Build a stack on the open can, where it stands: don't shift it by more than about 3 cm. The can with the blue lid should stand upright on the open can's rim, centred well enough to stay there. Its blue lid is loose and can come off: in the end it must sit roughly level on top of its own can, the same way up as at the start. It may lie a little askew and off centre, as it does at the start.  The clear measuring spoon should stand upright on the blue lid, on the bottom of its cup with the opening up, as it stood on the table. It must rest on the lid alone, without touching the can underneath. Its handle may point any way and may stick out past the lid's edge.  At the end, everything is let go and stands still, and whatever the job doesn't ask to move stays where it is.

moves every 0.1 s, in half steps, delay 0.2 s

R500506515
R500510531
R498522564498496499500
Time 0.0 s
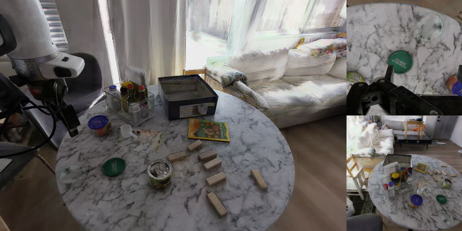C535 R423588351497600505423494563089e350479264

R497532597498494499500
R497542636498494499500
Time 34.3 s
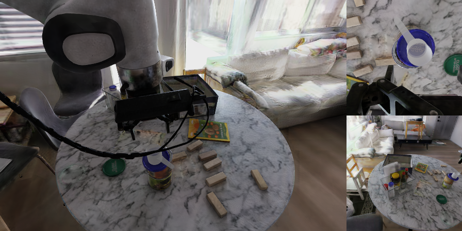C535 R484588345506599510403508478089e379480290

hold
hold
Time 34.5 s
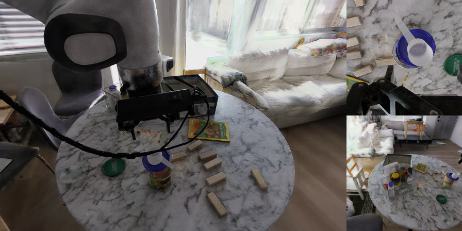C535 R484588345506599510403508478089e379480290

hold
hold
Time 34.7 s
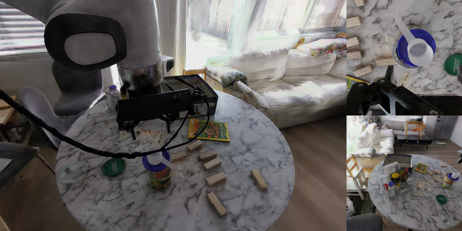C535 R484588345506599510403508478089e380480290

hold
hold
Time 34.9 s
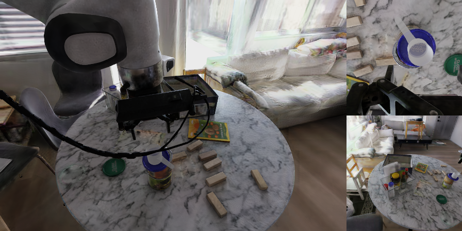C535 R484588345506599510403508478089e380480290

hold
hold
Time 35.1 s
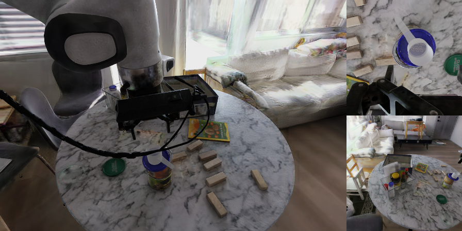C535 R484588345506599510403508477089e380480290

hold
hold
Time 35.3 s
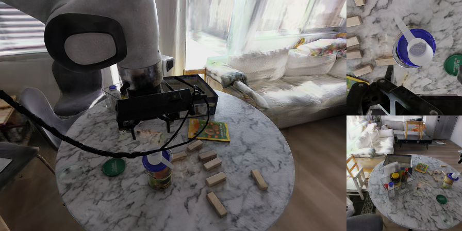C535 R484588345506599510403508477089e380480290

hold
hold
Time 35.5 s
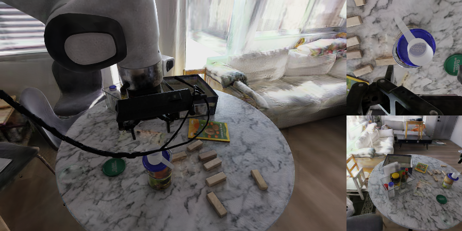C535 R484588345506599510403508477089e380480290

done
